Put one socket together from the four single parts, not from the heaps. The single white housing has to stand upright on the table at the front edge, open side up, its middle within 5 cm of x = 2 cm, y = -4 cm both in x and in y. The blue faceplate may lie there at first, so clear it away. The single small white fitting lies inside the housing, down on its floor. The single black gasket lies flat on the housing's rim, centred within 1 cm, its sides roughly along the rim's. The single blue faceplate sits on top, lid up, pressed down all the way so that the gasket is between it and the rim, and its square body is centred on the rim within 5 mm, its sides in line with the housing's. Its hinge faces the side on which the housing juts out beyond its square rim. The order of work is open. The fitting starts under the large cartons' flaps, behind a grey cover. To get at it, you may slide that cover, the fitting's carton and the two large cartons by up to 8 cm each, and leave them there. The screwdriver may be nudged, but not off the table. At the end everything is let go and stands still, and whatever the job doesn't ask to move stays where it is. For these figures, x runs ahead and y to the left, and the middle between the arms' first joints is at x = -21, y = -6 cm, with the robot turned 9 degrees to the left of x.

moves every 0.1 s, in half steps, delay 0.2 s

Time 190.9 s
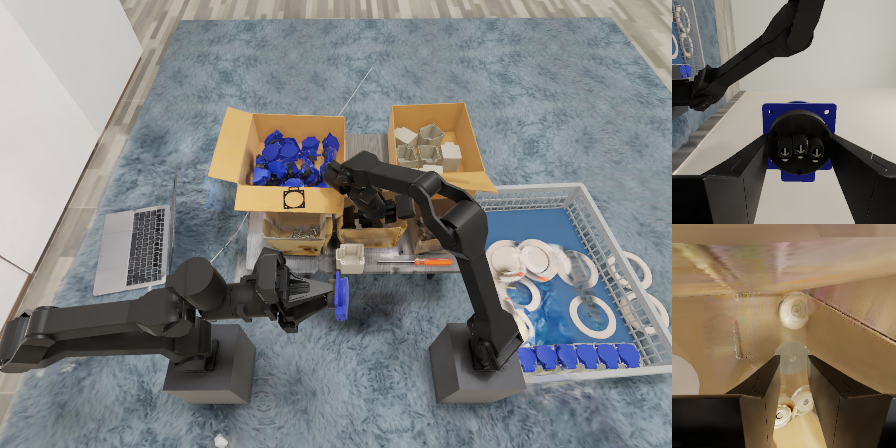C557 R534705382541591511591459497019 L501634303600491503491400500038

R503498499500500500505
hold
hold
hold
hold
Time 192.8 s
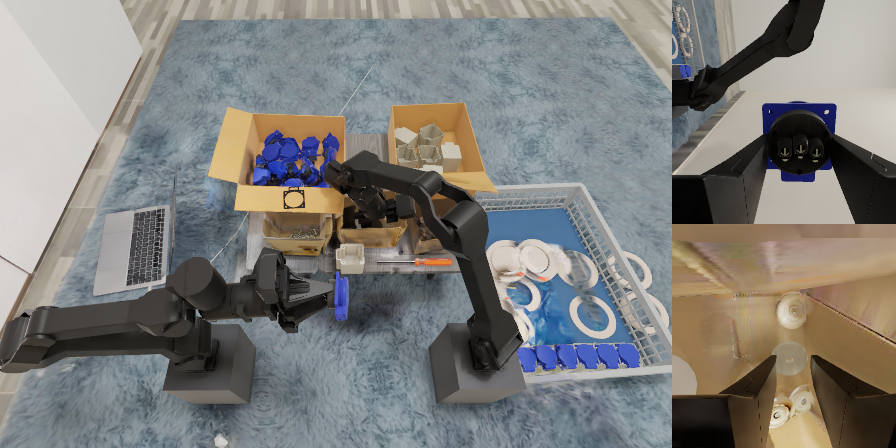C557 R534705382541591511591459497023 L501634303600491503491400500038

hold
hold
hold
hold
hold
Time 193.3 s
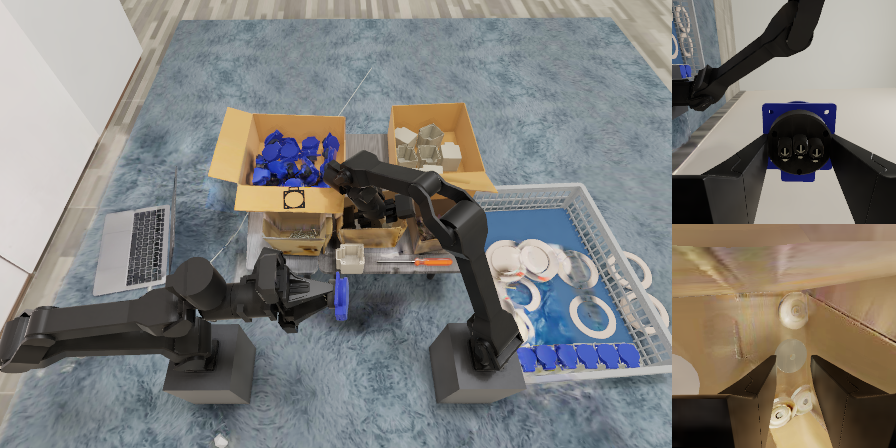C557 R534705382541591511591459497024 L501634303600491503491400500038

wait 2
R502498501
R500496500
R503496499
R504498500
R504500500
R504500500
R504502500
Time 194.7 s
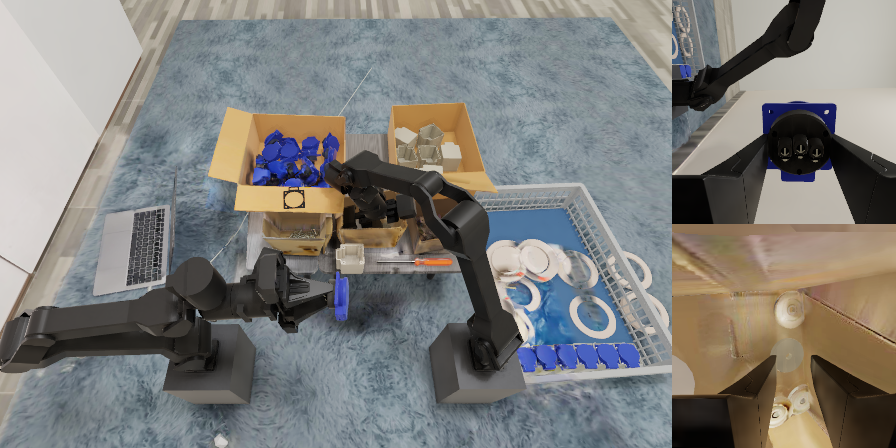C557 R535705382541590511591459497024 L501634303600491503491400500038

hold
hold
R502502501
R500504500
hold
hold
R498504499
hold
hold
hold
R498502499
R498502499
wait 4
R498502499
R498504499
R496502500
hold
hold
R497502501
R498502499
hold
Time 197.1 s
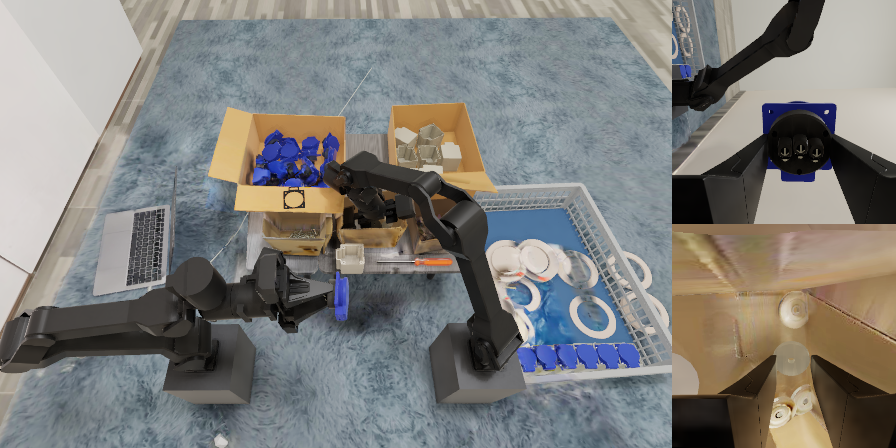C557 R534705382541590511591459498024 L501634303600491503491400500038

hold
hold
hold
hold
R498502499
hold
R496502500
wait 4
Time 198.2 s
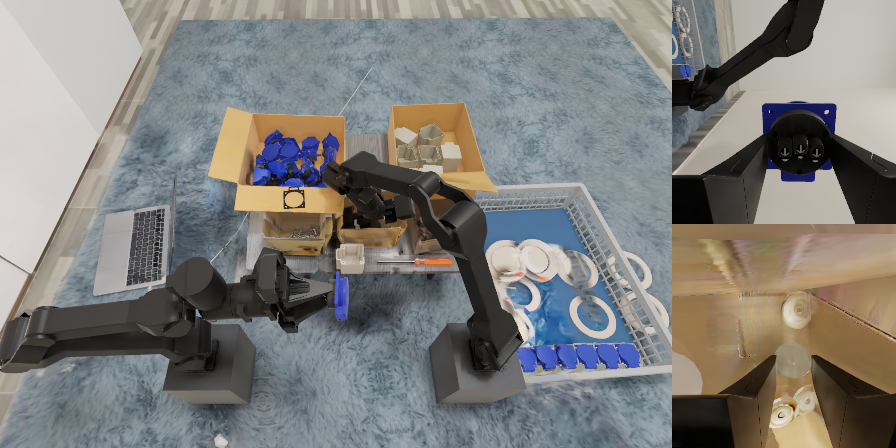C557 R534705382541591511591459498024 L501634303600491503491400500038

hold
R498500499499500502505
R500500500499500504505
hold
R500502500500500504500
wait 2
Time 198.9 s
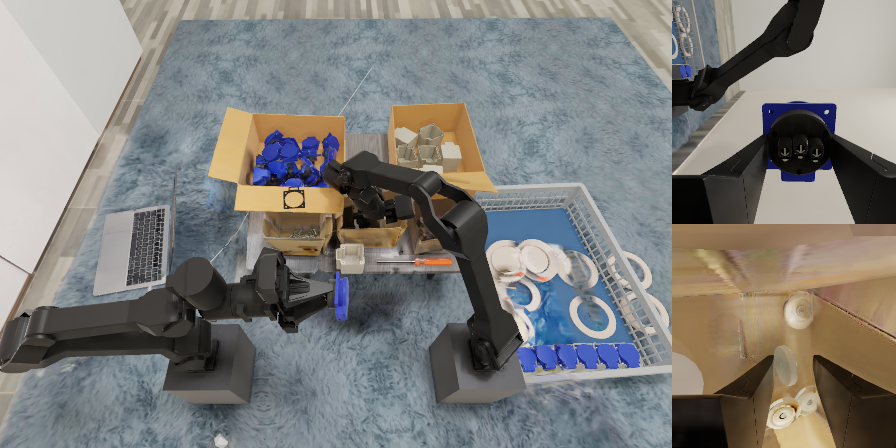C557 R533706382539591511592461497027 L501634303600491503491400500038

hold
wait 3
R500500500500500500496
hold
R498500499500500500494
hold
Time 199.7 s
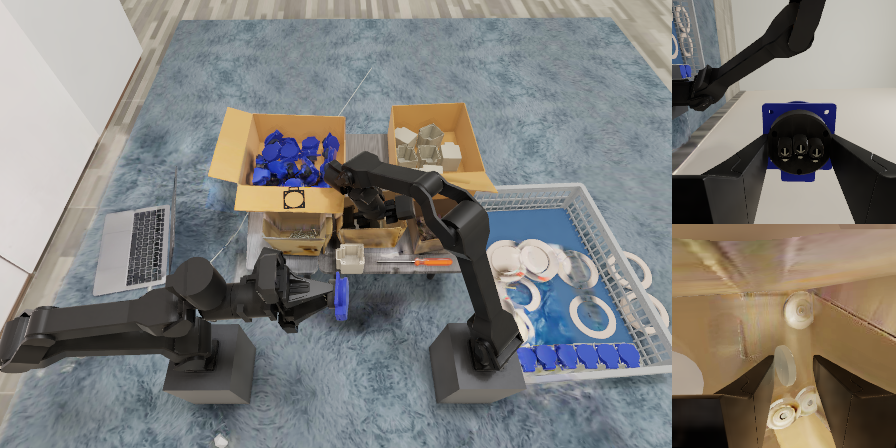C557 R533706382539592511592462497020 L501634303600491503491400500038

R497500501
hold
R499500502500500500493
R500502500500500500493
hold
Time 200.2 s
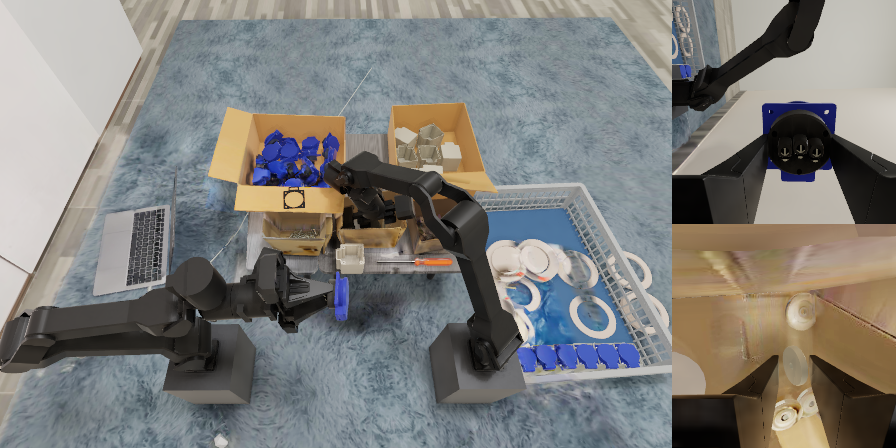C557 R533706382538592511592462497015 L501634303600491503491400500038

hold
R499502497498500499496
hold
hold
hold
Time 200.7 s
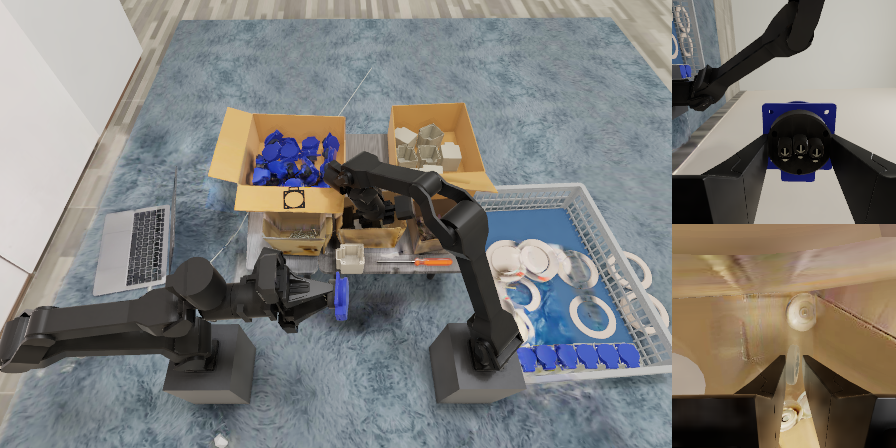C557 R533706382538592511592462497007 L501634303600491503491400500038

hold
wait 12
R500500500500500500495
R502500501500500500495
hold
hold
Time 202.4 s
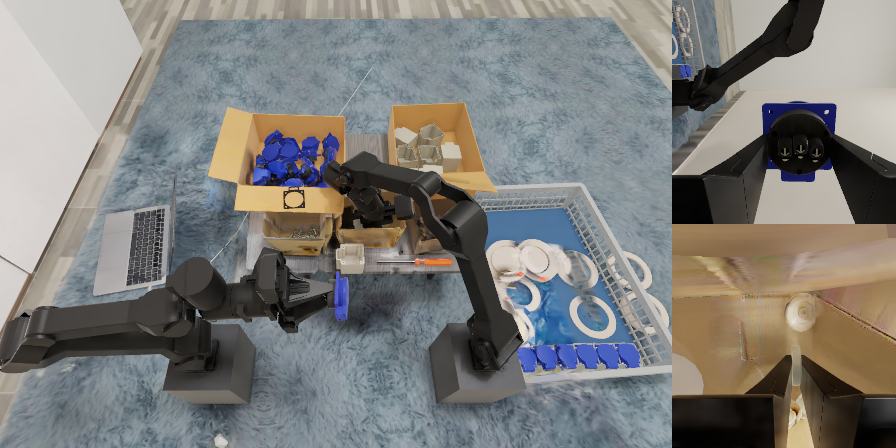C557 R533706382539592511592462498003 L501634303600491503491400500038

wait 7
R503498499
R505496498501500498497
R508496496
R508496496501500496497
R507494498
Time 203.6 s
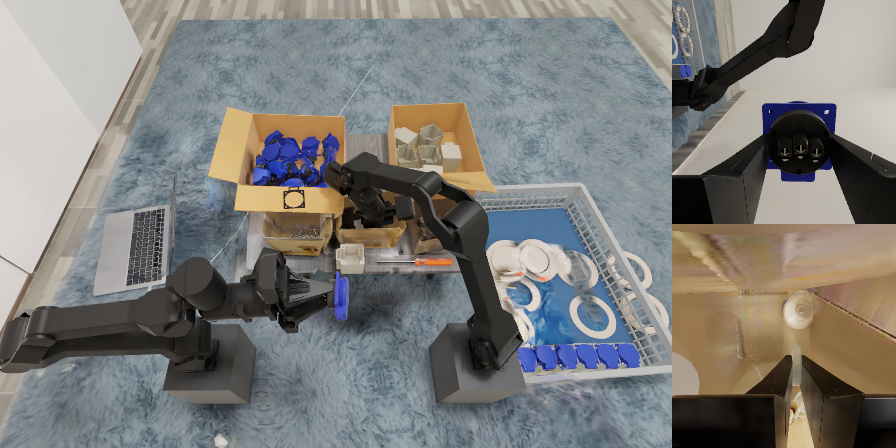C557 R534706381539591511592461498003 L501634303600491503491400500038

R507494498499500497497
R508494496
R507492498
R505494498
R503494497
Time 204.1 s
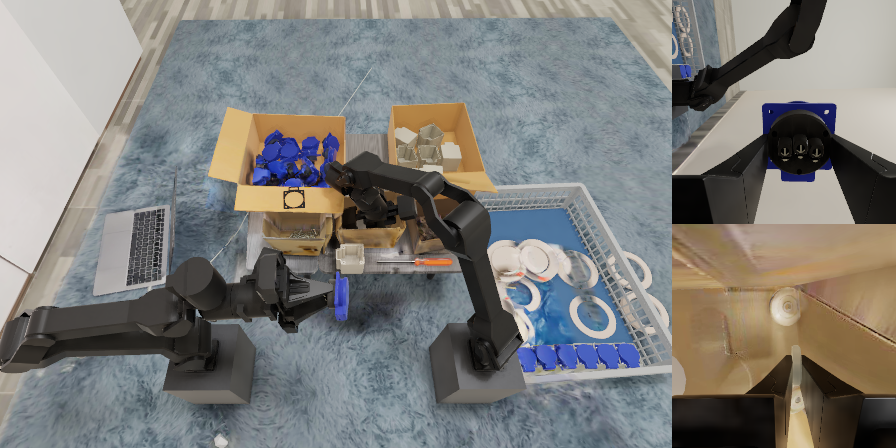C557 R535704381541591511591459497003 L501634303600491503491400500038

R505492498
R505492498499500502497
R503492497499500504497
R503492497498500506497
R503492497500500506497
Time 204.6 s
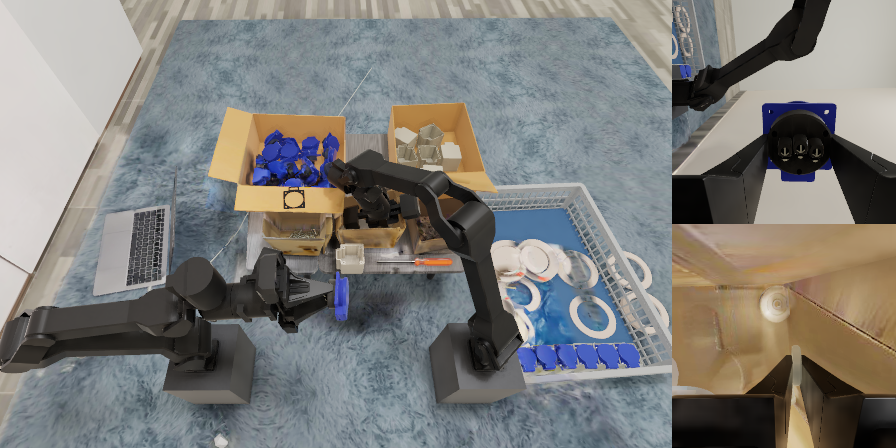C557 R537703380539591510592461498003 L501634303600491503491400500038

R503492497500500506497
R503492497499500508497
R501492496500500511497
R501492496500500513497
R501492498500498513497
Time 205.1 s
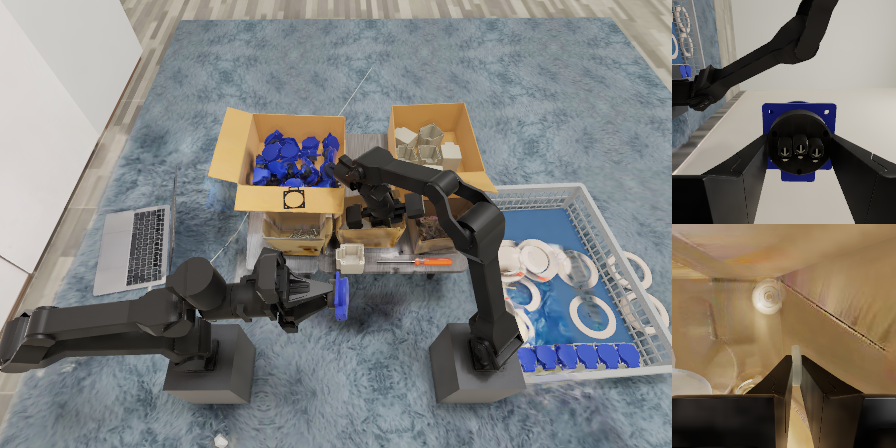C557 R537701379533594509594467498003 L501634303600491503491400500038

R499496497500498506497
R501496498
R501492498501500503497
R501490498
R501490498501498503497
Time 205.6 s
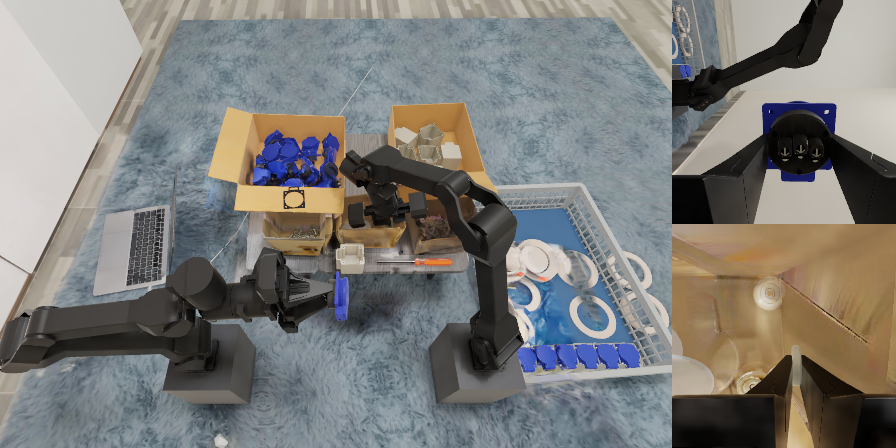C557 R537699379528595509596472499003 L501634303600491503491400500038

R499496497
hold
hold
hold
hold
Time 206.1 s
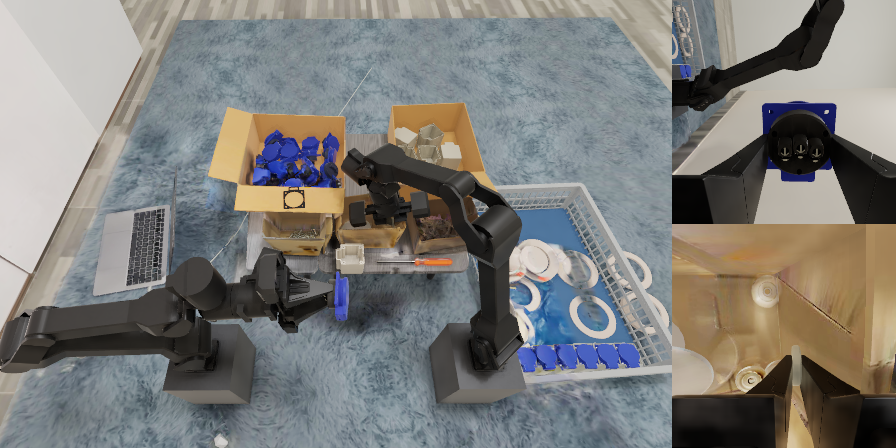C557 R537698378527596510596473499003 L501634303600491503491400500038

R500482500
R498466499501500503497
R498444499505500504497
R496434499507498505497
R491428495509498505497
R486426491508498507497
R482454485505498510497
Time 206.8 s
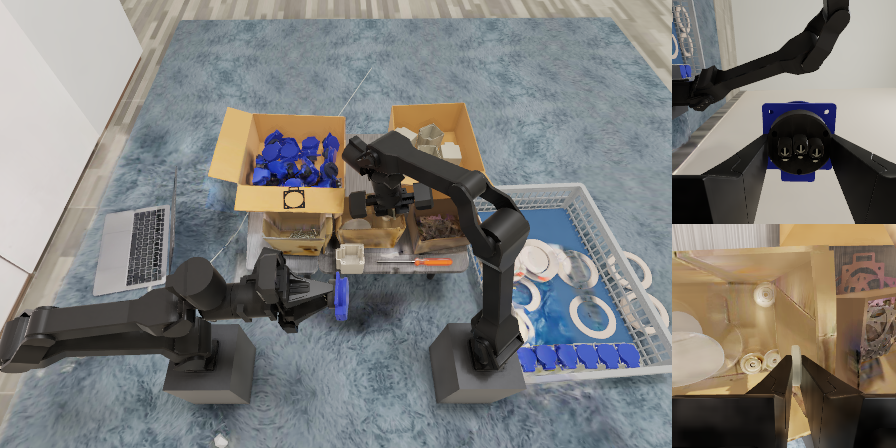C557 R536685378524596514597476499003 L501634303600491503491400500038

R479480482501498513497
R480494478499498515497
R478494479499500515497
R480494480500500513497
R479494482500498511497
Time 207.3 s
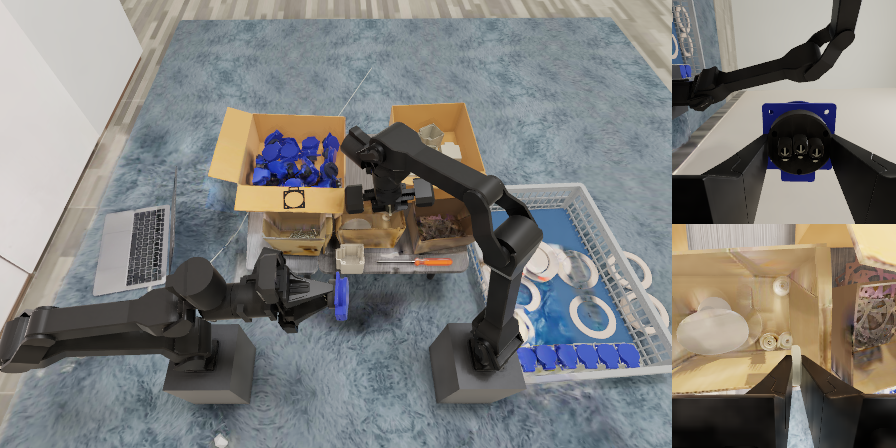C557 R531679374513598515599486501003 L501634303600491503491400500038

R480496480500498513497
R480498480500500513497
R478502479500500513497
R478502479500498513497
R478500479500498513497
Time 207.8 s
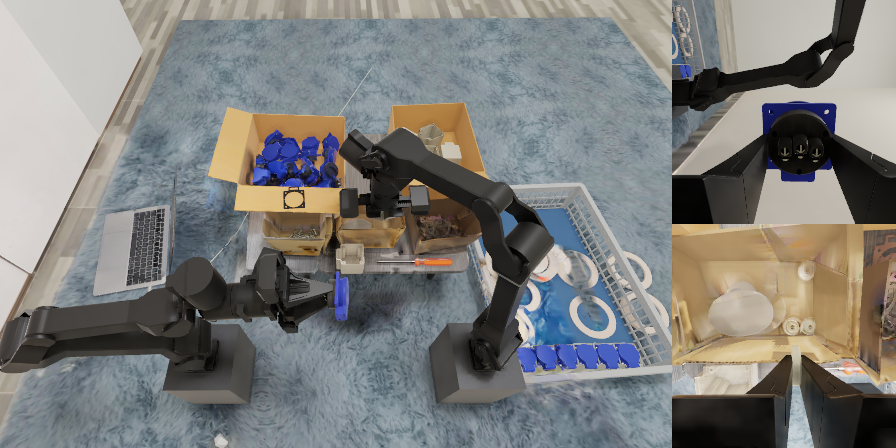C557 R526678368503599515600497501003 L501634303600491503491400500038

R481500482498500510497
R480504484498500510497
R481510482497500508498
R479510482497500509497
R480510484499500508497
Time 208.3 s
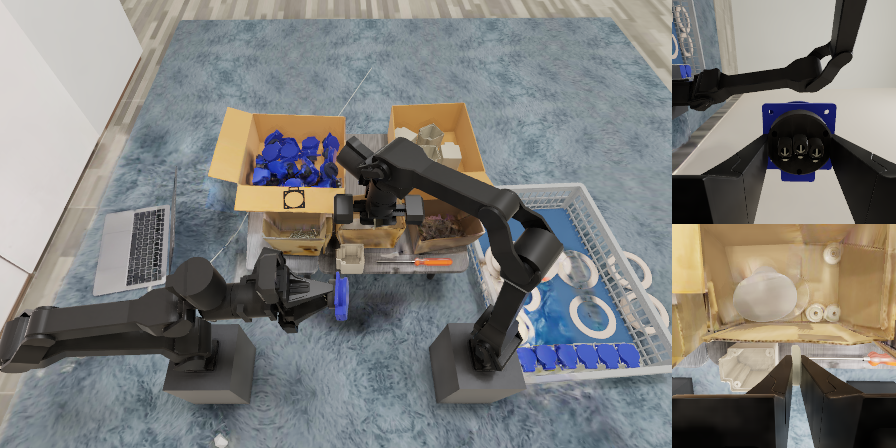C557 R520680363494599514600506502003 L501634303600491503491400500038

R483508483499500508498
R484508486498500506498
R487506489499500504498
R489506490498500506498
R491508490
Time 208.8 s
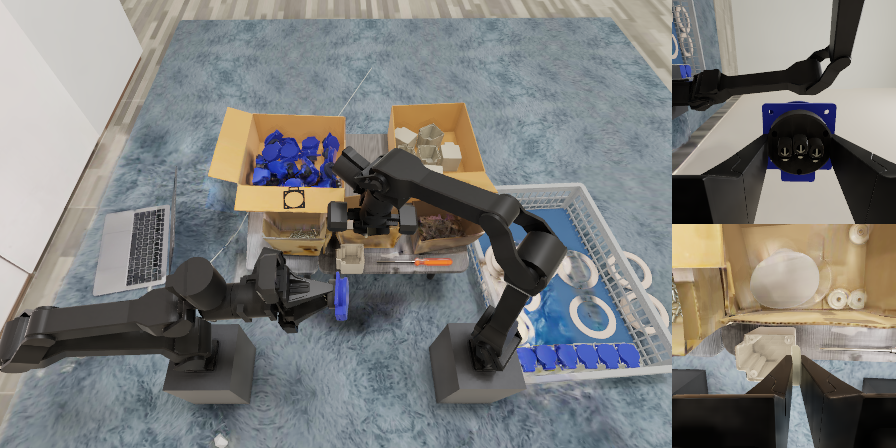C557 R516681360488599512599511502003 L501634303600491503491400500038

R490506492500500504498
R490504492500500504498
R492504493499500504498
R494504493
R492504493499500504498
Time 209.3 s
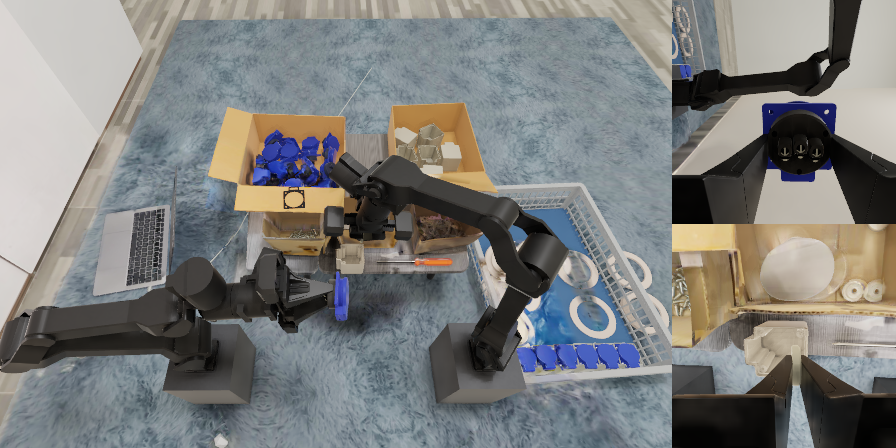C557 R514683358485598512599515502003 L501634303600491503491400500038

R494504493
R493504495
R493502495501500503498
R493502495500500504498
R495504496
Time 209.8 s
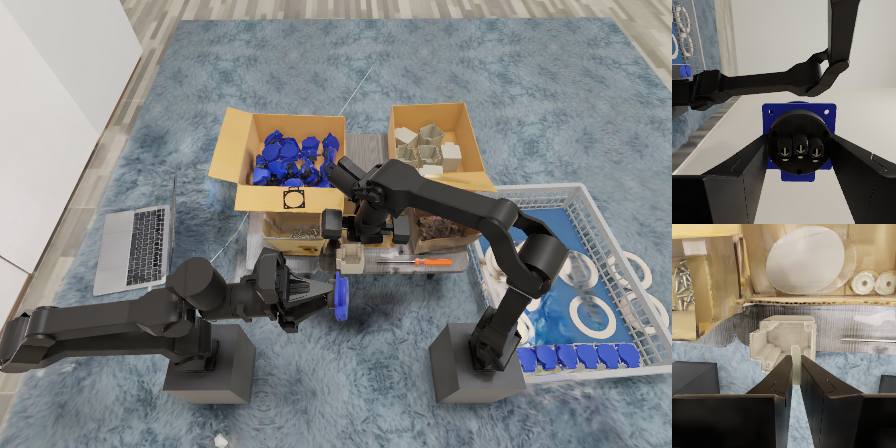C557 R512684356483598511598517502003 L501634303600491503491400500038

R494504493499500504498
R494502493
R493502495
R495504496499502502498
R495502496
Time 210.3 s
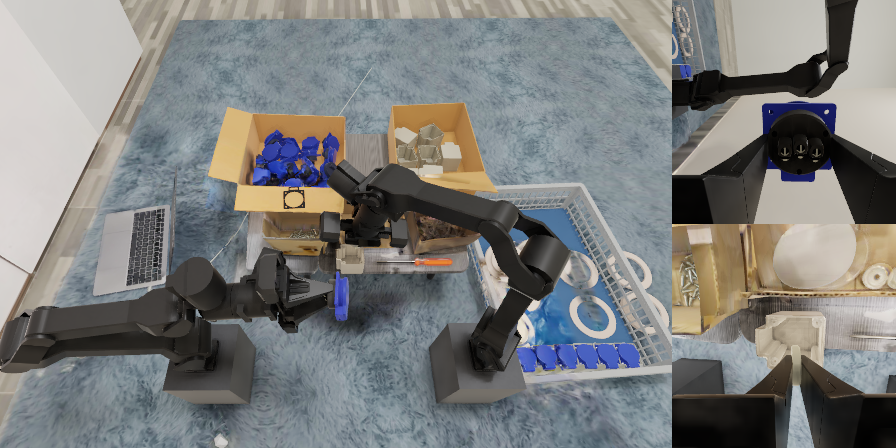C557 R511685355481598510598519502003 L501634303600491503491400500038

hold
hold
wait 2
R499510502499498504498
R501522503496498505498
R501526503495500507498
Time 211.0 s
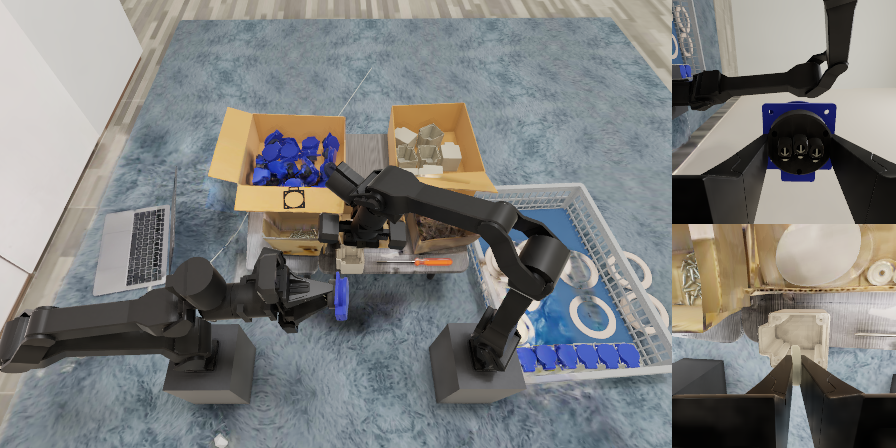C557 R510687355479597509598521501003 L501634303600491503491400500038

R499520502496500505498
R499518502497498503498
R499516502499498504498
R500518500497500503498
R500516500497500503498
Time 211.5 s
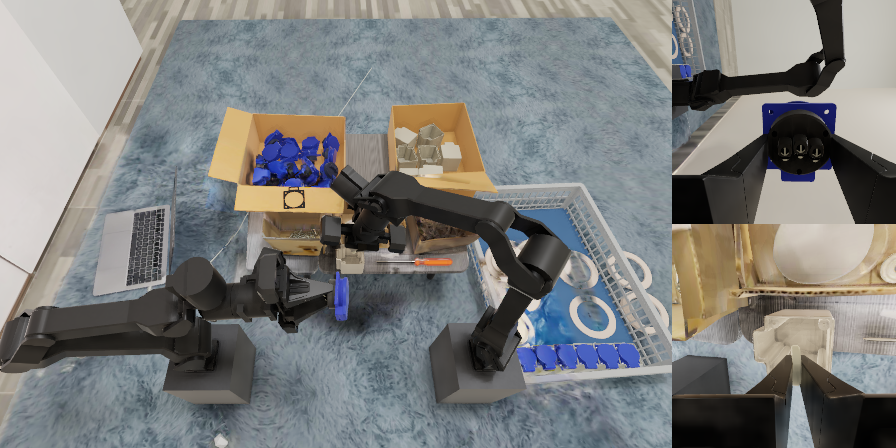C557 R510691355475597506597525501003 L501634303600491503491400500038

R499514502
R500510500
R498510499
R497510501
R497510501
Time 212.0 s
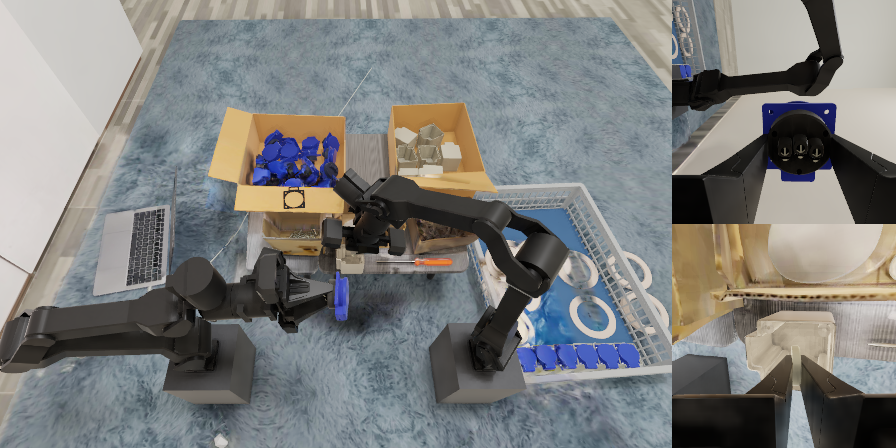C557 R510694355473596505596527501003 L501634303600491503491400500038

R497510501
R497510501
R498510499
R498508499
R497510501
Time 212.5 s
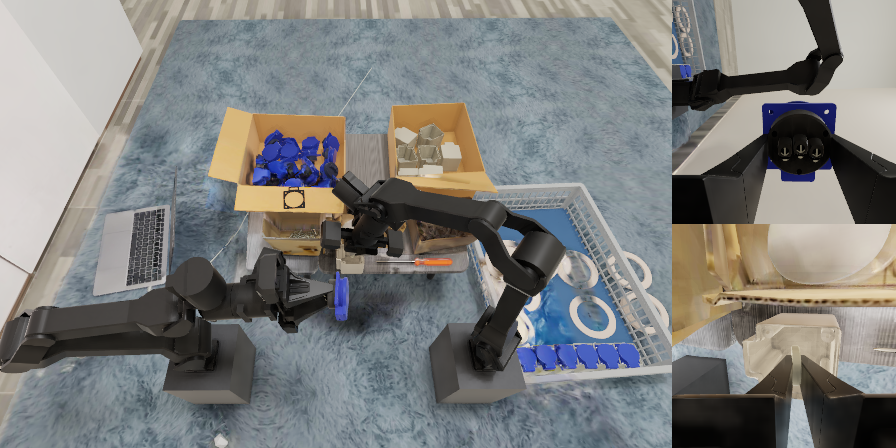C557 R509696355473596505596527501003 L501634303600491503491400500038

R498510499
R498510499
R497510501
R499512502
R500506500
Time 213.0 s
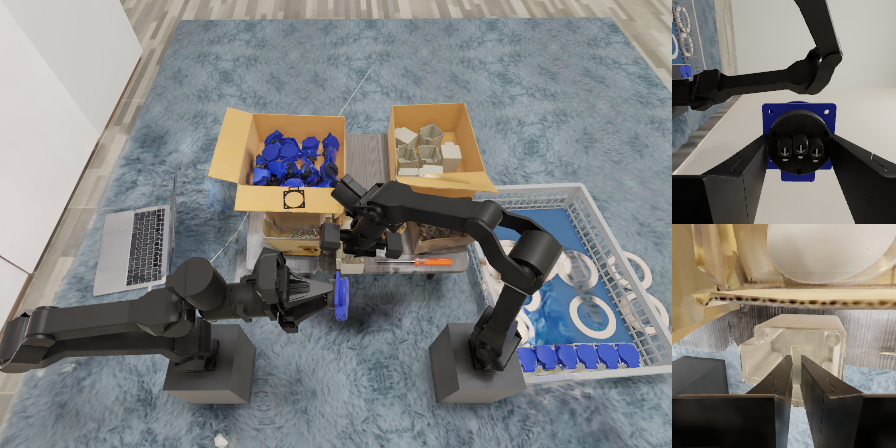C557 R509699355473596505596527501003 L501634303600491503491400500038

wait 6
R499504502
R497506501
R497508501
R497510501
R498510499
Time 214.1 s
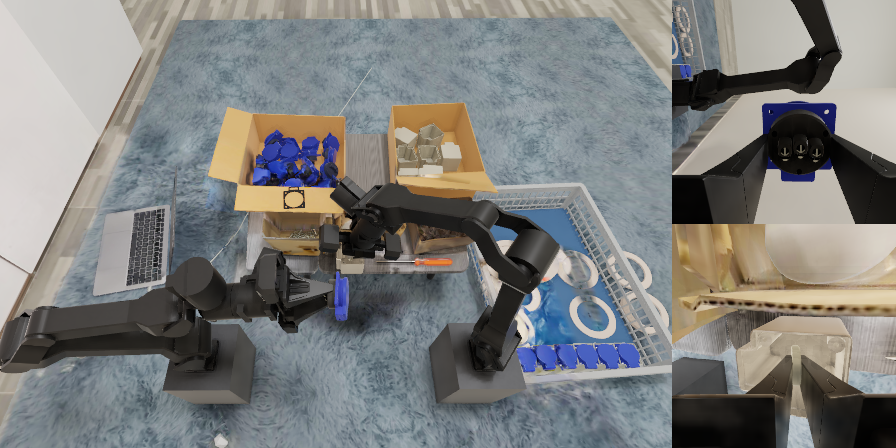C557 R508700355473596505596527501003 L501634303600491503491400500038

R497508501
R497508501
R496510499
R496510499
R498506499
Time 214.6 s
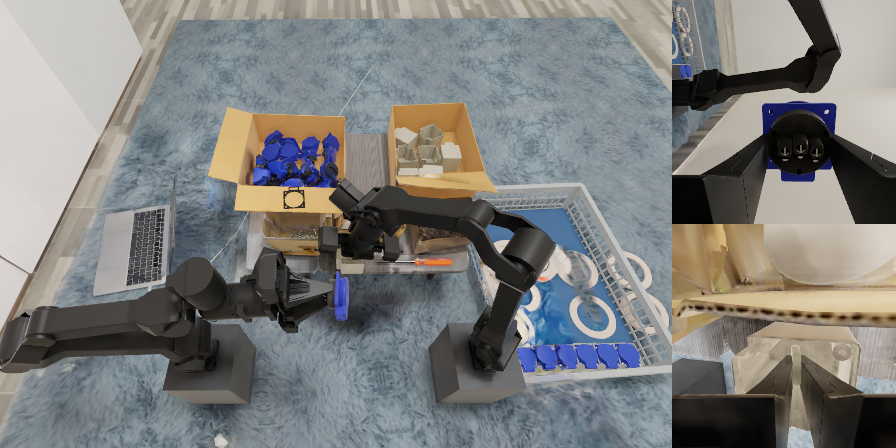C557 R508703355473596505596527501003 L501634303600491503491400500038

hold
hold
hold
R500500500499500502514
R500500500499500502508
R499500502500500500506
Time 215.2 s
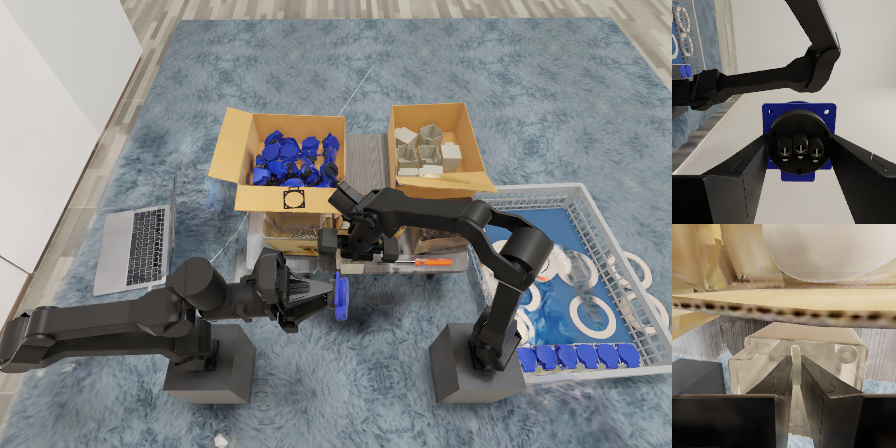C557 R508703355473596505596527501003 L501634303600491503491400500038

R498498499500500500495
hold
hold
hold
hold
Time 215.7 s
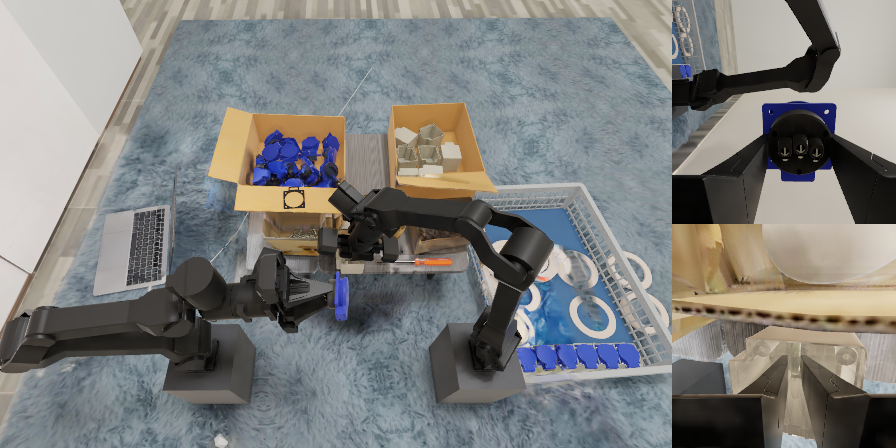C557 R508703355473596505596527501009 L501634303600491503491400500038

R504486500
R510472497
R511464500
R511462500
R510460495503494497500
R509456493507488492500
R508452490510482484505
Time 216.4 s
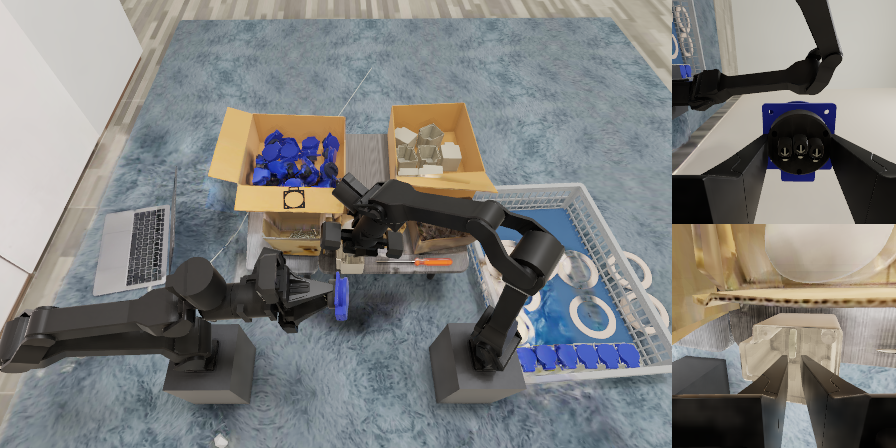C557 R510694355474596505597526503009 L501634303600491503491400500038

R510450489514480480505
R507468494509486486500
R503488499503496497500
hold
hold
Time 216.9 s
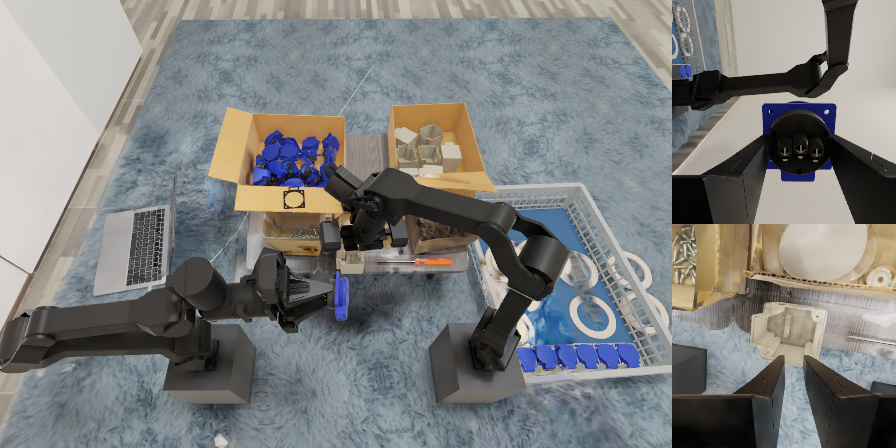C557 R512686353483598509598515515013 L501634303600491503491400500038

hold
hold
R492510504498504506495
R490522505494508511495
R487524506493510512500
R490522505494510511505
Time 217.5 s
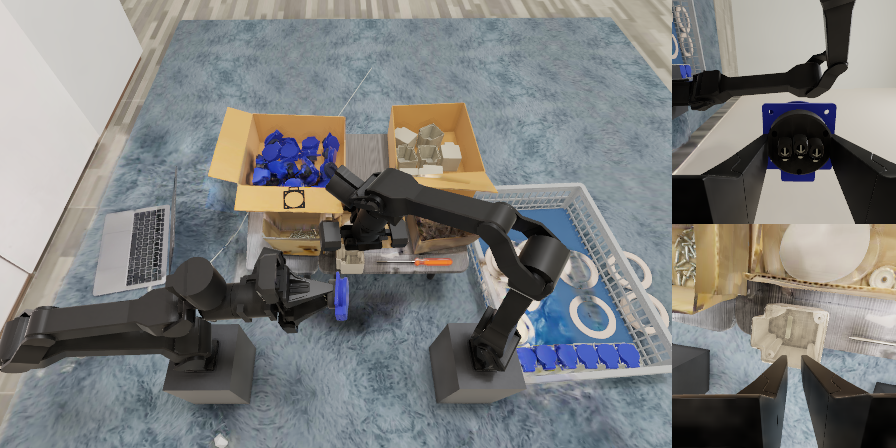C557 R511688354480598508597519512003 L501634303600491503491400500038

R492520504495508509495
R492520504495506507495
R492520504495506507500
R494516504495506507500
R495514502495506507500
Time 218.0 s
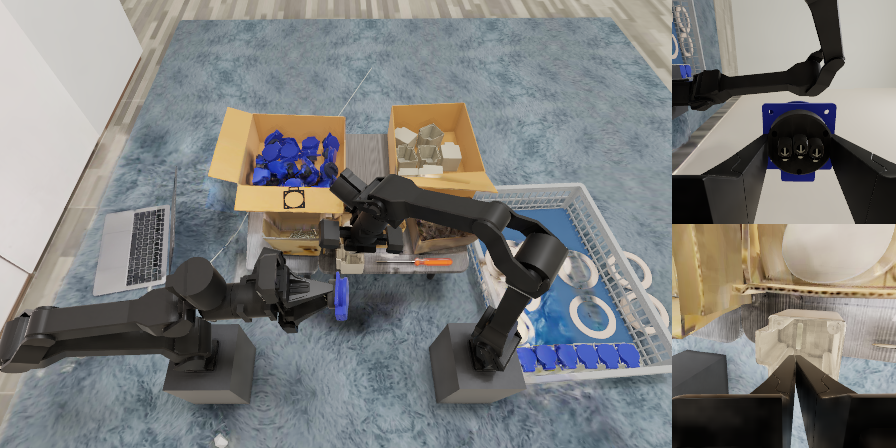C557 R508693355473596506596527505000 L501634303600491503491400500038

R495510502498504506500
R496510500
R498510499
R498512499
R498510499
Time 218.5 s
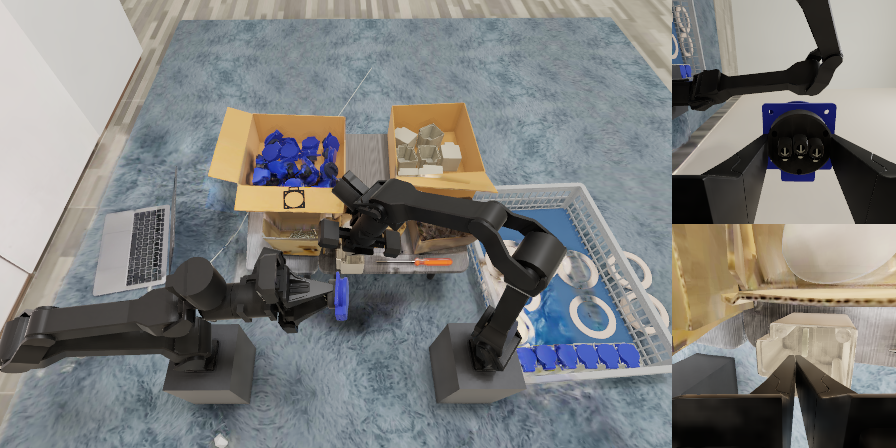C557 R507696355469595505595531501000 L501634303600491503491400500038

R498510499
R497510501
R497512501
R498510499
R498510499
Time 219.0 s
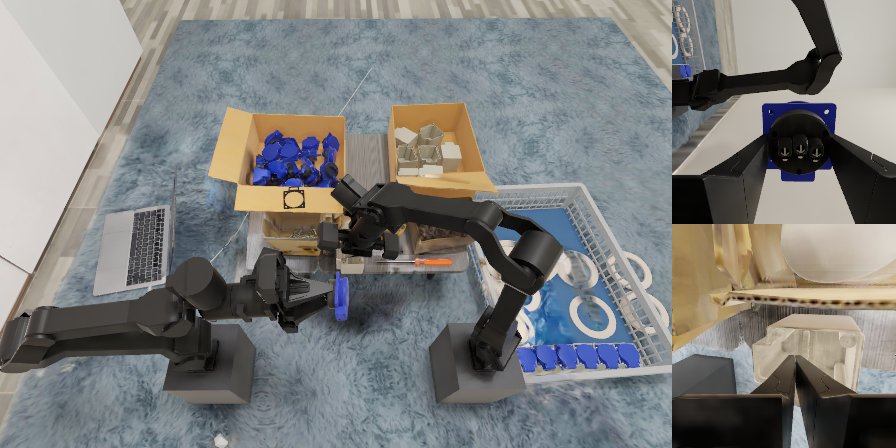C557 R506698355469595505595531501000 L501634303600491503491400500038

R497510501
R497510501
R498510499
R498508499
R500506500
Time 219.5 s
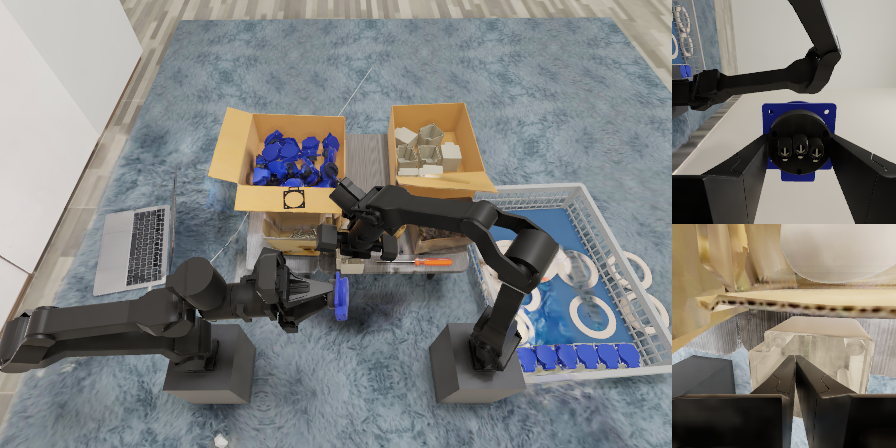C557 R506701355469595505595531501000 L501634303600491503491400500038

hold
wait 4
R500504500
R500508500
R500510500
R500506500
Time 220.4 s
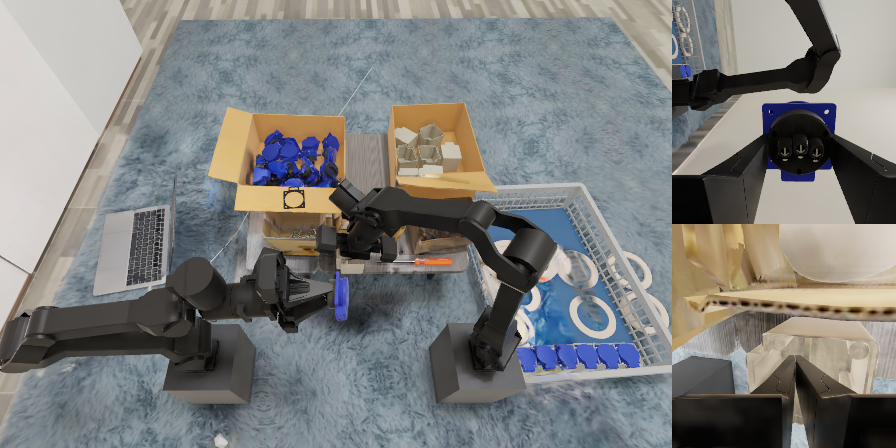C557 R506702355469595505595531501000 L501634303600491503491400500038

R504506500
R506504500
R506504500
R506502500
R506498500
